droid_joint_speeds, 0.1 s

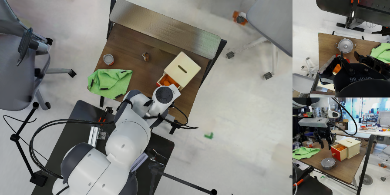R joints -12 19 1 -136 -1 155 -26, 494 -97 148, 0 0 -100, -26 97 0, 50. Camera 350 -88 1388, 11 5 -99, 44 -90 0

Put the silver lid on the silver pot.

done
